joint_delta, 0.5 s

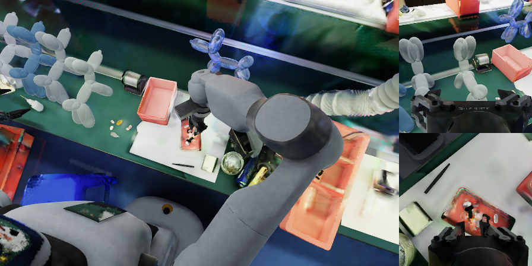R joints -136 -75 70 89 36 4 -50, 435 -72 79, -13 11 -99, 64 77 0, 26. L joints 143 -54 -113 -122 -51 34 51, 296 463 275, 75 -29 -60, -37 -93 -2, 102. Camera 144 -198 966, 31 11 -94, 33 -95 0

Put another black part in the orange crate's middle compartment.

R465491494488489490524492 L500500500500500500500501
